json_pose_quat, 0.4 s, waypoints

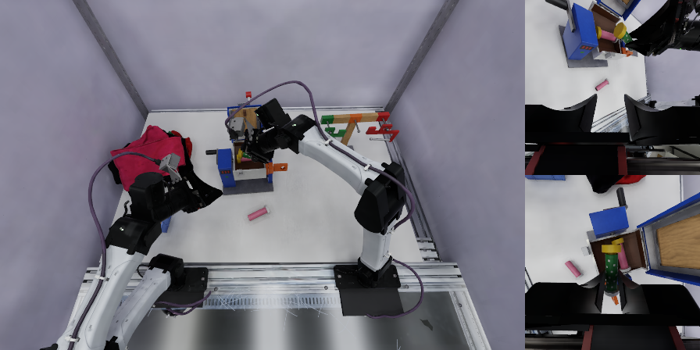R 354 46 200, 26 62 -74, 96 -20 17, 22. L 204 170 223, 70 -54 -46, -12 -72 68, 55. Camera -114 14 860, 51 1 -86, -1 -100 -2
{"right": {"position": [0.354, 0.046, 0.200], "rotation": [0.159, -0.703, -0.613, -0.324], "gripper": 0.022}, "left": {"position": [0.204, 0.170, 0.223], "rotation": [0.361, 0.849, 0.090, 0.376], "gripper": 0.055}}

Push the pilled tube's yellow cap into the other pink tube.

{"right": {"position": [0.275, 0.034, 0.256], "rotation": [0.365, -0.818, -0.326, -0.303], "gripper": 0.000}, "left": {"position": [0.241, 0.092, 0.292], "rotation": [0.496, 0.789, 0.166, 0.321], "gripper": 0.054}}
